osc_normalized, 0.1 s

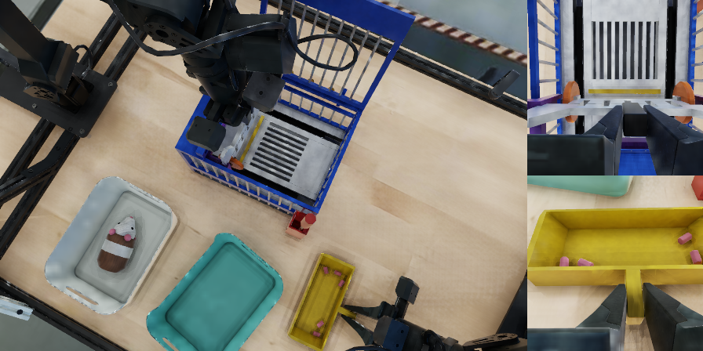R -121 -168 20, -4 79 -61, 100 4 0, 10. L 70 125 163, 1 -27 -96, -100 -3 0, 14. Camera -119 -3 732, 20 10 -97, 45 -89 0

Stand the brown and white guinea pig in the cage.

[-0.011, 0.000, 0.086, 0.011, 0.009, -0.001, 1.00, -0.002, -0.001, -0.049, 0.000, 0.000, 0.000, 1.00]
